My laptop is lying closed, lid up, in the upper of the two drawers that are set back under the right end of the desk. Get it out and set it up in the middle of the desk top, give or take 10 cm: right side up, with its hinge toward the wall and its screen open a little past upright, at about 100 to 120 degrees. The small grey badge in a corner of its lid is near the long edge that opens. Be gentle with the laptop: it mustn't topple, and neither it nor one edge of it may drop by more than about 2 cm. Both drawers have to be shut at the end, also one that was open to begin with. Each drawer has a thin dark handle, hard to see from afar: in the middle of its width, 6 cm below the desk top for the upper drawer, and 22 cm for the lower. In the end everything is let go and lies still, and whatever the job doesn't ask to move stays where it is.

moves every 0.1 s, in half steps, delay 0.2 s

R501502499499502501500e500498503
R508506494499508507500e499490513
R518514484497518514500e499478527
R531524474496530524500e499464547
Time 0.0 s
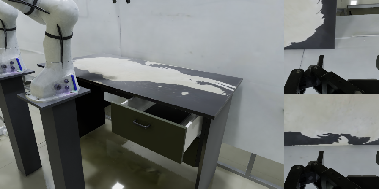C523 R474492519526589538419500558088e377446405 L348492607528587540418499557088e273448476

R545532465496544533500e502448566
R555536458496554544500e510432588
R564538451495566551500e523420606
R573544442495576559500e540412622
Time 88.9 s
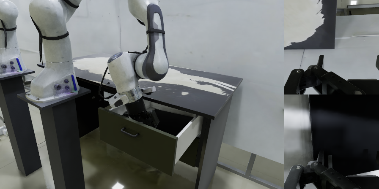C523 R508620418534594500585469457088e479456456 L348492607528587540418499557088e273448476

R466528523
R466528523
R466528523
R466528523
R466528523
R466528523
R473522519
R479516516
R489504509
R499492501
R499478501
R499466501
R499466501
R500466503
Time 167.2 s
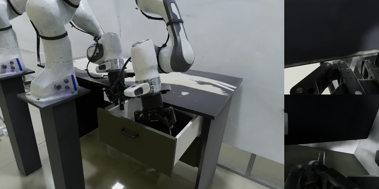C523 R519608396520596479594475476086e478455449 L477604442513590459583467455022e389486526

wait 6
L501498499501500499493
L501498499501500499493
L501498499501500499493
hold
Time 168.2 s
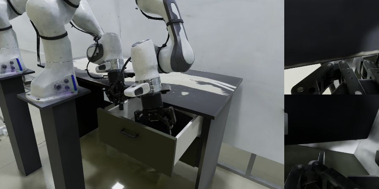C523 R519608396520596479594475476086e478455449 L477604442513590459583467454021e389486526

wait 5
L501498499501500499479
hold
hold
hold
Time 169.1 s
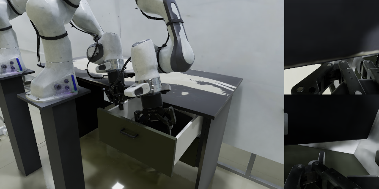C523 R519608396520596479594475476086e478455449 L477604442513590459583467454020e389486526

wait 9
L500498494
L496498490
L493498485
L488498478
L484498473
L480498466
L477498461
L473498457
L471498455
L468498450
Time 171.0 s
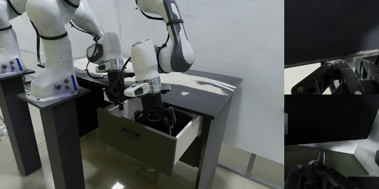C523 R519608396521596479594474476086e478455449 L477604442514590459582467454020e389485526

L465498444
L464498443
L464498443
L464498443
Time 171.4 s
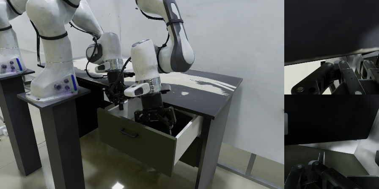C523 R519608396521596479594474476086e478455449 L477604442514591460582467454020e389485525

L464498443
L464498443
L464498443
L464498443
L464498443
L464498443
L464498443
L464498443
L464498443
L464498443
R499508499 L464498443
R499514499 L464498443
R499526496 L464498443
R497534492 L464498443
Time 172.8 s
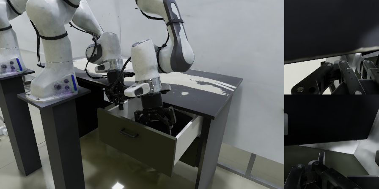C523 R519608396521596479594474476086e478455449 L477604442515591461582467454020e389484524

R497540489 L464498443
R497546489 L464498443
R500540492494504503500 L464498443
R503538491493504502500 L464498443
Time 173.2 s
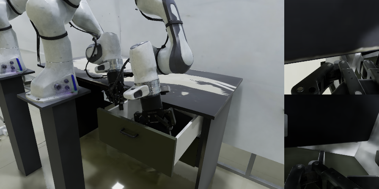C523 R519610396522596481593474476086e479456449 L477604442515591461582467454020e389484524

R510538490493502502500 L464498443
R514536488493502502500 L464498443
R514536486493502502500 L464498443
R513538484493502502500 L464498443
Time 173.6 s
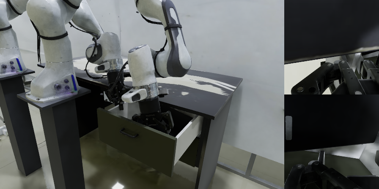C523 R517613397522596481593474475086e480458450 L477604442515591461582467454020e389484524

R513538484493502502500 L464498443
R511532486493502502500 L464498443
R511528486492502503500 L464498443
R513524487492502503500 L464498443
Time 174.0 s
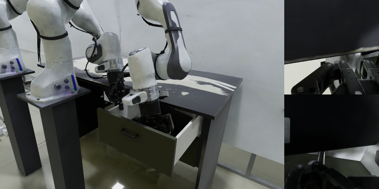C523 R518615396522596482593474475086e481460451 L477604442515591461582467454020e389484524

R511520489493502502500 L464498443
R510520487493502502500 L464498443
R508520489493502502500 L464498443
R507520490493502502500 L464498443
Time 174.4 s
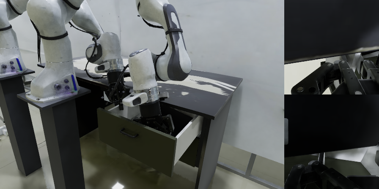C523 R518616396522596482593474475086e482461451 L477604442515591461582467454020e389484524

R503518491494502503500 L464498443
R500512494 L464498443
R499504496 L464498443
R497496497 L464498443
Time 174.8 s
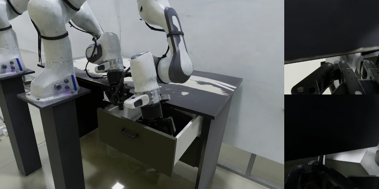C523 R519618395522595479593474476086e484464453 L477604442515591461582467454020e389484524

R497492497 L464498443
R497492500 L464498443
R499492501 L464498443
R499492504 L464498443
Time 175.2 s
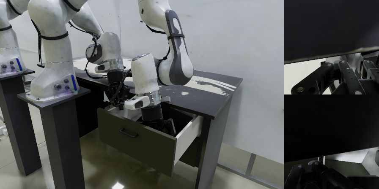C523 R519619394520595478594474476086e485466453 L477604442515591461582467454020e389484524

R499494504 L464498443
R500494506 L464498443
R500494506 L464498443
R500494506 L464498443
R500494506 L464498443
R499494504 L464498443
R496496504 L464498443
R494498503 L464498443
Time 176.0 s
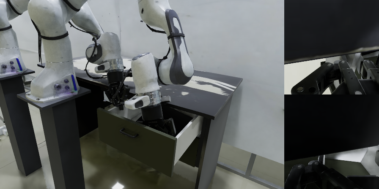C523 R519618394521595477593474475086e485465453 L477604442515591461582467454020e389484524

R493500504 L464498443
R494502503 L464498443
L464498443
L464498443
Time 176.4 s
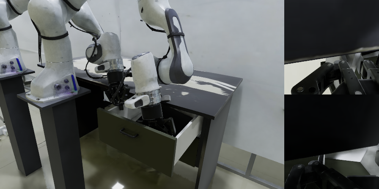C523 R519618395521595478593474475086e484465453 L477604442515591461582467454020e389484524

L464498443
L464498443
L464498443
L464498443
R503500503 L464498443
R504500504 L464498443
R506500508501498499500 L464498443
R507500513 L464498443
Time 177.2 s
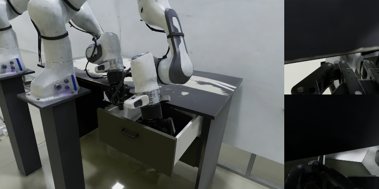C523 R519618395521595478593474475086e484465453 L477604442515591461582467454020e389484524

R509500514503498500500 L464498443
R510500518 L464498443
R512500522504498499500 L464498443
R514500525504496499500 L464498443
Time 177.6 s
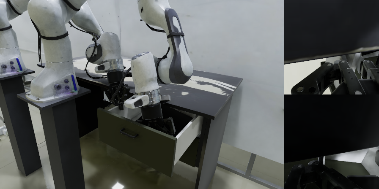C523 R519618395521595478593474474086e484465453 L477604442515591461582467454020e389484524

R515502531504496499500 L464498443
R515502534504496499500 L464498443
R512502539504496499500 L464498443
R512502542506496497500 L464498443
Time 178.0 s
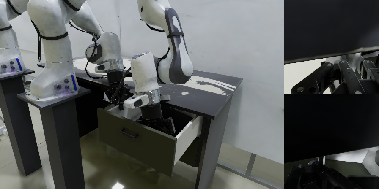C523 R519618395520596479593474474086e484464452 L477604442515591461582467454020e389484524

R509500545506496497500 L464498443
R509500548506496497500 L464498443
R509500548504498496500 L464498443
R511498547504498496500 L464498443
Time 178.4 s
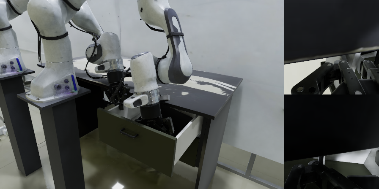C523 R518618397520596479593475474086e484464452 L477604442515591461582467454020e389484524

R511498547 L464498443
R513498546503498494500 L464498443
R515498545503498494500 L464498443
R516496544503498494500 L464498443
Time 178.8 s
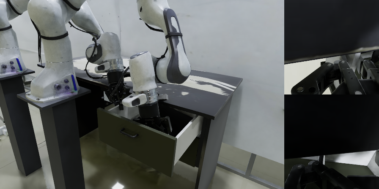C523 R516619399519596480593476473086e484463453 L477604442515591461582467454020e389484524

R520496539503498494500 L464498443
R525496535503498491500 L464498443
R526494531503498491500 L464498443
R527494532503496491500 L464498443
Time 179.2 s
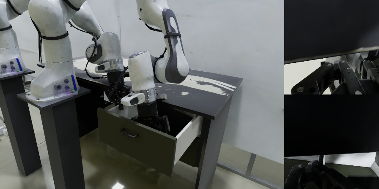C523 R514619401518596480593477473086e483463455 L477604442515591461582467454020e389484524

R529496531503496491500 L464498443
R529496531503496491500 L464498443
R527496529503496491500 L464498443
R527496529503496491500 L464498443
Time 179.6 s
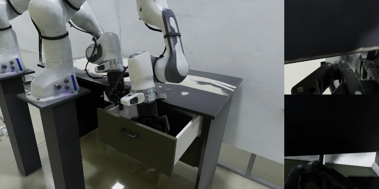C523 R514619401518596480593477472086e483463455 L477604442515591461582467454020e389484524

R527496529503496491500 L464498443
R527496529503496491500 L464498443
R527496532503496491500 L464498443
R527496535504496493500 L464498443
R527496538504494493500 L464498443
R526496542504494493500 L464498443
R528496546504494493500 L464498443
R526496551504494493500 L464498443
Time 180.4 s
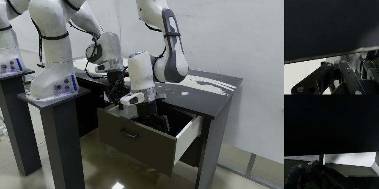C523 R514619401518596480593477472086e483463456 L477604442515591461582467454020e389484524

R528496552506496491500 L464498443
R529496551506496491500 L464498443
R532494550506496491500 L464498443
R535494550504496490500 L464498443
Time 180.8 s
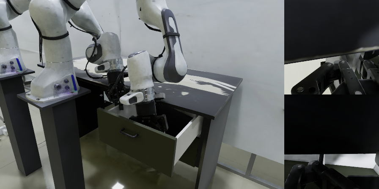C523 R513619403517596480593477472086e483463457 L477604442515591461582467454020e389484524

R535494548506496489500 L464498443
R537494545504496490500 L464498443
R542494540504494490500 L464498443
R543494536506496489500 L464498443
